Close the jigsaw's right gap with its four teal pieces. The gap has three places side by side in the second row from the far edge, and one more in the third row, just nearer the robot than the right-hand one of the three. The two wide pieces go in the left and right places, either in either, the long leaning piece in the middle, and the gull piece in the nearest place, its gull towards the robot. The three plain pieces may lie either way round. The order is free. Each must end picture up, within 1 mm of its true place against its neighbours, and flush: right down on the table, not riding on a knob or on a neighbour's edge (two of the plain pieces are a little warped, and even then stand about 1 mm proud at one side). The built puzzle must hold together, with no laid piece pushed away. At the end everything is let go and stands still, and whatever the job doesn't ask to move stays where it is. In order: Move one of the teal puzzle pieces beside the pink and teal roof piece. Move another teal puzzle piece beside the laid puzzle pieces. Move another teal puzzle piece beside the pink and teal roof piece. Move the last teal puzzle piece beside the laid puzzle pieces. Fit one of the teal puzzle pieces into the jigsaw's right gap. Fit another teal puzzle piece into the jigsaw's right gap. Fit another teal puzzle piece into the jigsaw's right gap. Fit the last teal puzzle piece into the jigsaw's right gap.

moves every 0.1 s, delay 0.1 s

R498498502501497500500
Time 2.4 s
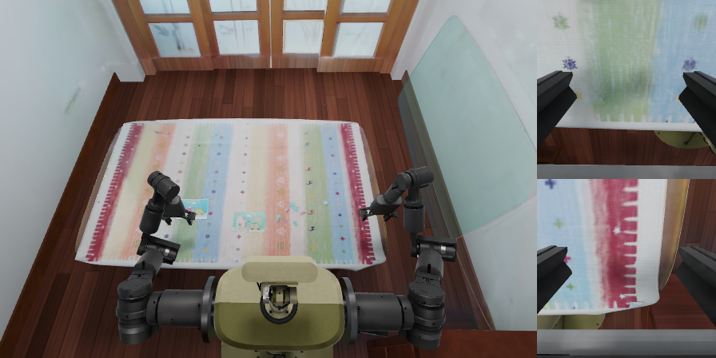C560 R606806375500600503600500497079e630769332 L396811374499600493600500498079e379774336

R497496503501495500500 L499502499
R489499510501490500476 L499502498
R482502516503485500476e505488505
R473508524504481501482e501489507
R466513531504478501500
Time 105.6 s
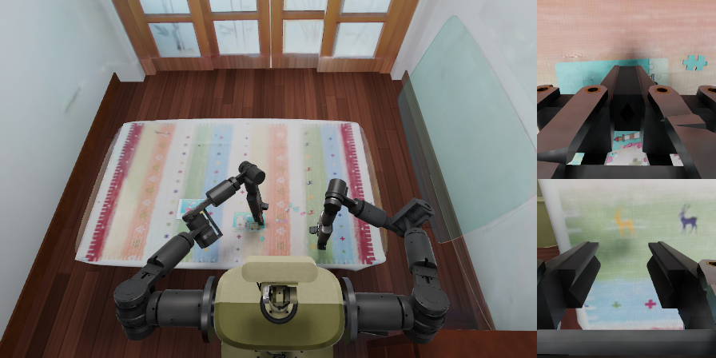C560 R548817356500600500508500600041e613752346 L484833384514595473491474404000e427746353

hold
hold
hold
L499500500
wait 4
L498500499
L497501497
L498501498
hold
hold
hold
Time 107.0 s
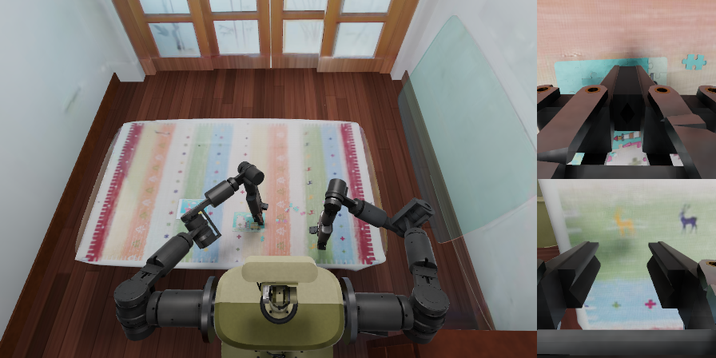C560 R548817356500600500508500600041e613752346 L484833384515595474491475404000e426747353

L501499500
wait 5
L499500501
L498501500
hold
hold
hold
hold
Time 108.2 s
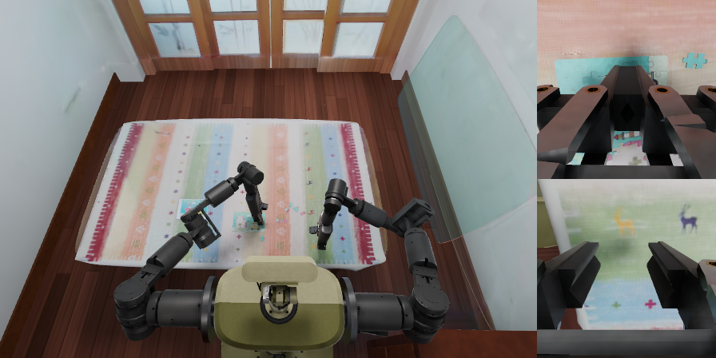C560 R548817356500600500508500600041e613752346 L483833384515595474491475404000e426747353

L502500500
L503500498
L502500499
hold
hold
hold
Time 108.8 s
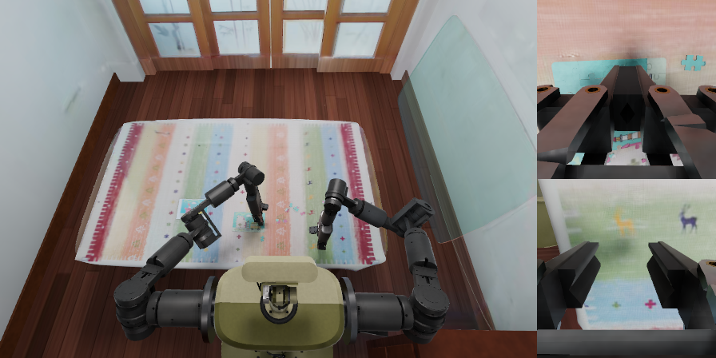C560 R548817356500600500508500600041e613752346 L484833384515595474491475404000e426747353

hold
L499499500
L498499500
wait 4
L499500499
L499501500
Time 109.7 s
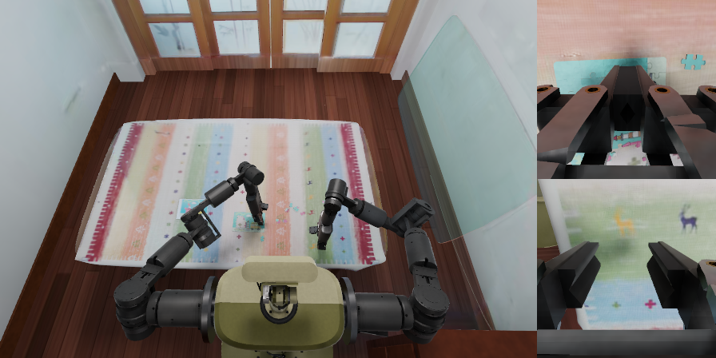C560 R548817356500600500508500600041e613752346 L484833384515595474491475404000e426747353

hold
hold
hold
hold
L501500501
L502499502
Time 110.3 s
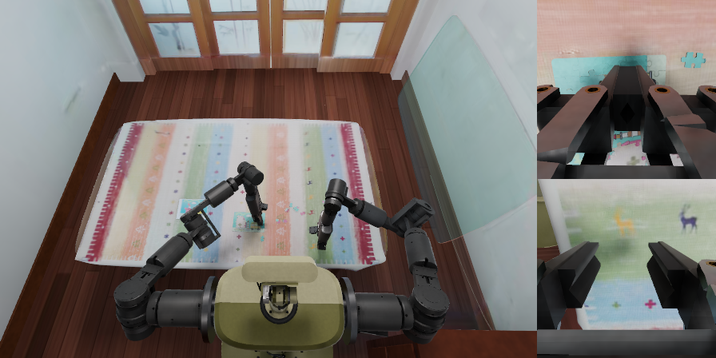C560 R548817356500600500508500600041e613752346 L483833383514595473491474404000e426747353

L503499501
L503498502
L502499501
hold
hold
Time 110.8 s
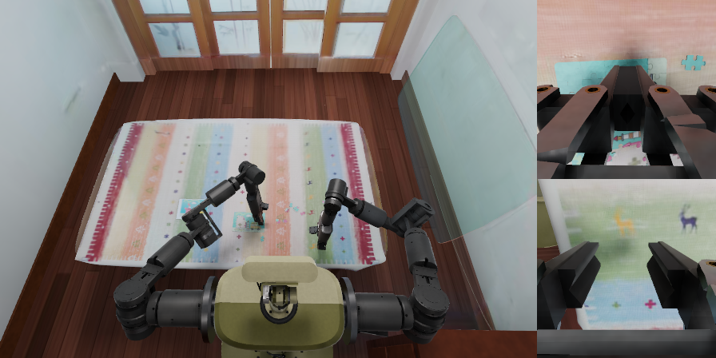C560 R548817356500600500508500600041e613752346 L484833384514595473491474404000e427746353

hold
L499500501
L499501501
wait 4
L500500500500500500514
L500500500500500500514
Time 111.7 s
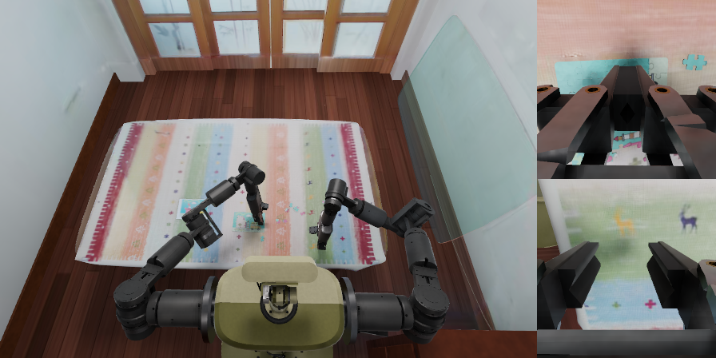C560 R548817356500600500508500600041e613752346 L484833384514595473491474404000e427746353

L500500500500500500513
hold
hold
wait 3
L500500500500500500495
L500500500500500500495
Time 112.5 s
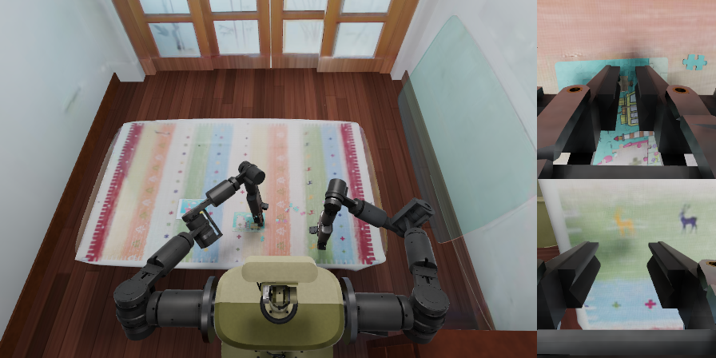C560 R548817356500600500508500600041e613752346 L484833384514595473491474404011e427746353

hold
hold
L500497500
L500495500
L500494500
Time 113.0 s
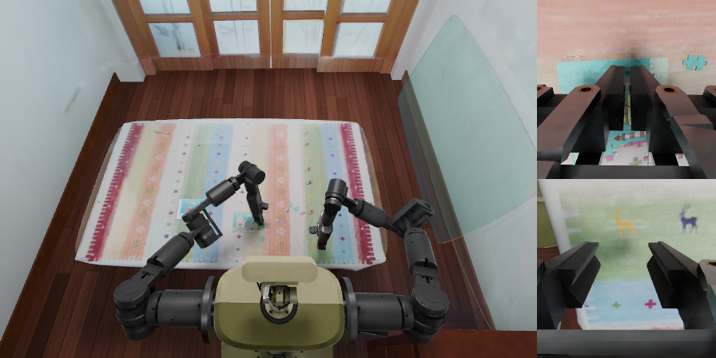C560 R548817356500600500508500600041e613752346 L484833384514595474491475404004e427746353

L501492500
L499495501
L499498501501499501500
L493499505507499504540
L487499510512499506540
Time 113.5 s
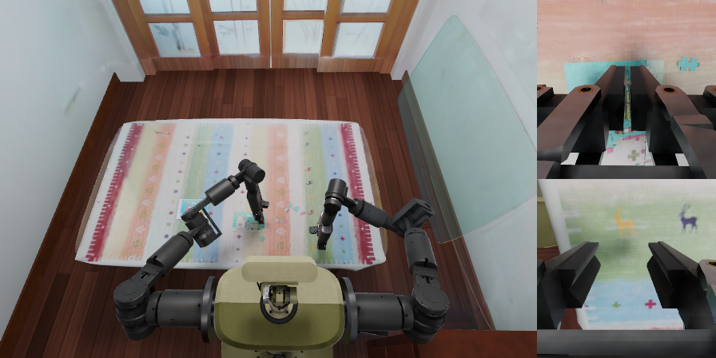C560 R548817356500600500508500600041e613752346 L484829386513597479493479402015e425746354

L482501513514500508530
L480501514515500509510
L486501510511499506500
L493501505506500503500e502516493
L497500502e506512493
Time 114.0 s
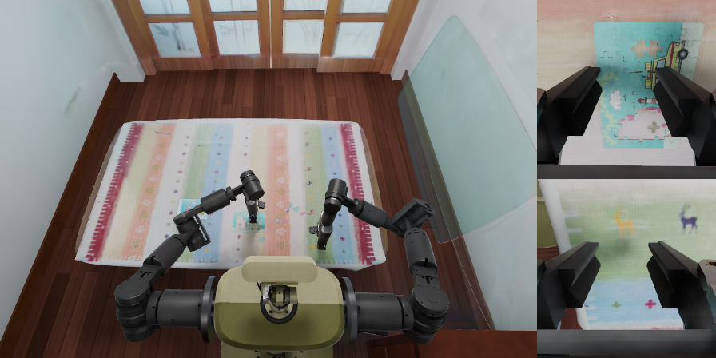C560 R548817356500600500508500600041e613752346 L475829392501600500495500400044e418753353

hold
hold
hold
L498499499500494501460
L496498499501489501460
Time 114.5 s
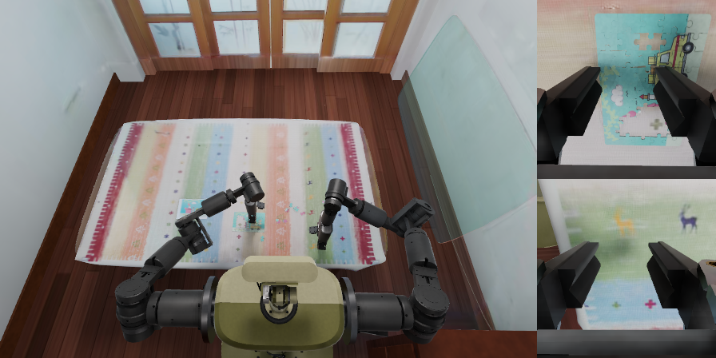C560 R548817356500600500508500600041e613752346 L475830391500600501497501400038e418757351

L493498498503480502468
L490499496503472503488e503517491
L474500491504464504500e496525487
L460501485504457505500
L468503488502457506500
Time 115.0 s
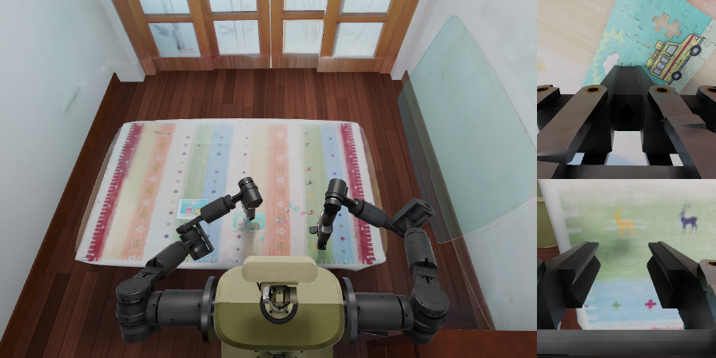C560 R548817356500600500508500600041e613752346 L464828388492600505556509418000e419764347

L480504493501457507500
L491504495501457507500
L496505496500456507500
L500505498499466505500
L504504500499477503500e508482509
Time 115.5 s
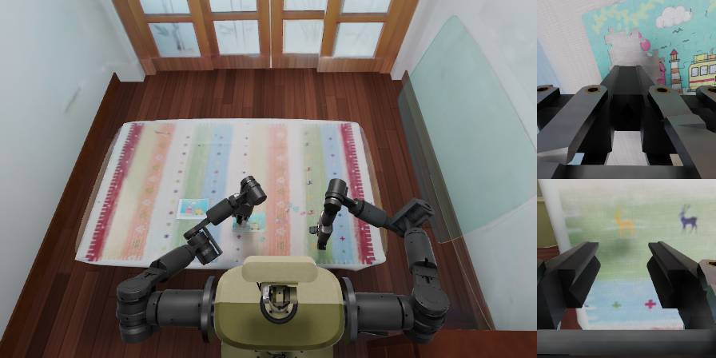C560 R548817356500600500508500600041e613752346 L458831385480598494597519483000e425765345

L503503500499488502500e498485510
L501501500
hold
hold
hold
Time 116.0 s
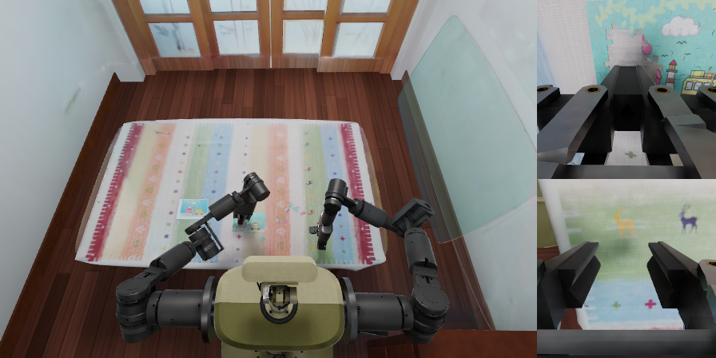C560 R548817356500600500508500600041e613752346 L459832385479597491598521493000e427761347

hold
L501502500
L501504500
L501503499
L501503499e494498503
L501502500e494497504
hold
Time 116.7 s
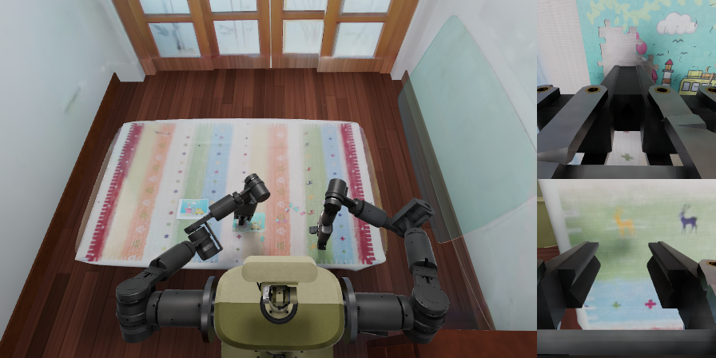C560 R548817356500600500508500600041e613752346 L460834385479597491598520493000e426760347

hold
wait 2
L500500500500500500522
L501500500500500500522
L500500500500500500519
hold
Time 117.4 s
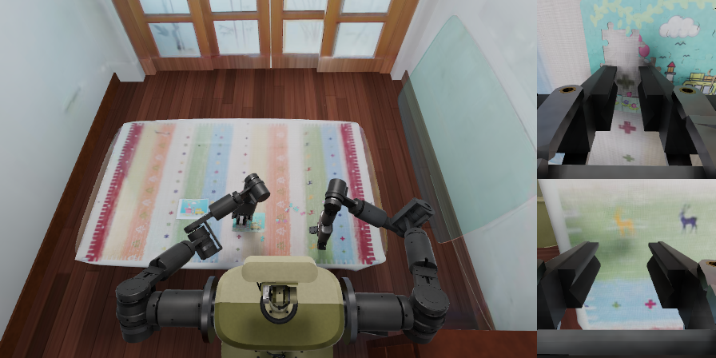C560 R548817356500600500508500600041e613752346 L460834385479597491598521494021e426760348

hold
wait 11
L500500500500500500493
L500500500500500500493
L500500500500500500495
hold
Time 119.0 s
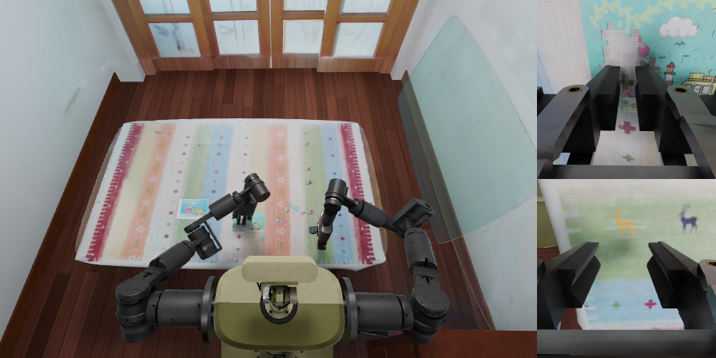C560 R548817356500600500508500600041e613752346 L460834385479597491598521494012e426760348

hold
hold
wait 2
L500500500500500500512
L500500500500500500512
L500500500500500500509
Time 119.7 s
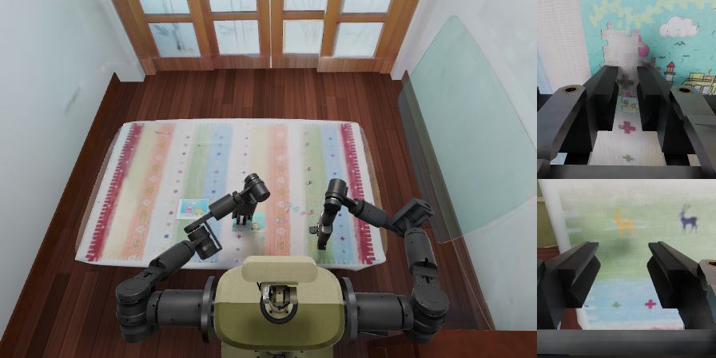C560 R548817356500600500508500600041e613752346 L460834385479597491598521494022e426760348

hold
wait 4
L500500500500500500493
L500500500500500500493
L500500500500500500494
hold
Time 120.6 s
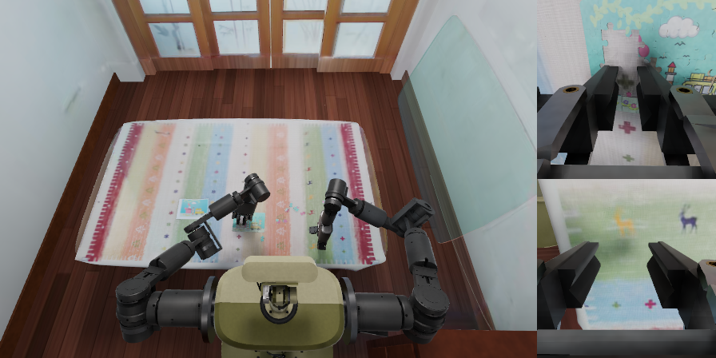C560 R548817356500600500508500600041e613752346 L460834385479597491598521494015e426760348

L500500500500500500511
L500500500500500500511
L500500500500500500508
hold
hold
